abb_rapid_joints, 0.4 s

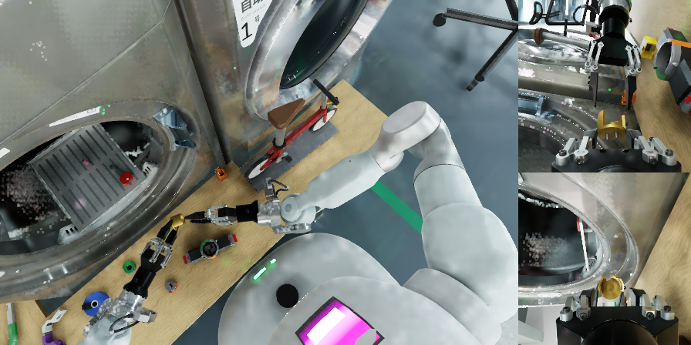R joints -14 46 -77 100 149 17 -34, 430 64 327, 58 81 -8, -7 -5 -100, 53. L joints -17 -39 117 -85 23 -19 -60, 450 116 326, 42 -90 -11, -22 2 -97, 41. Camera 203 13 1180, 23 -20 -95, -66 -75 0
T_ROB_R: MoveAbsJ [-14.2,46.2,-77.1,100.2,149.3,16.8,-33.9], vmax, fine, tool0;
T_ROB_R: g_MoveTo 53.3;
T_ROB_L: MoveAbsJ [-16.8,-38.9,117.1,-84.7,22.9,-18.8,-60.4], vmax, fine, tool0;
T_ROB_L: g_MoveTo 41.3;

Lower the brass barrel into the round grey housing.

T_ROB_R: MoveAbsJ [-16.8,48.1,-73.0,98.9,148.0,17.2,-31.4], vmax, fine, tool0;
T_ROB_R: g_MoveTo 53.0;
T_ROB_L: g_MoveTo 25.5;
